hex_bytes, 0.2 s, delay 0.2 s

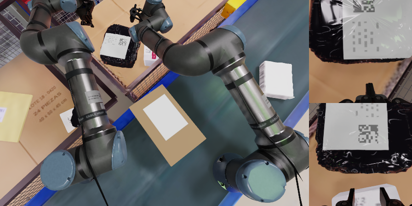R -117 903 732, -34 94 6, 18 0 98, 40. L -448 901 810, 14 99 -3, -21 0 -98, 0. Camera 1147, -2 96 28, 100 2 0

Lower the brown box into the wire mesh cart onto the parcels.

8996E960282B7EB7708E0800800800800800800FFF
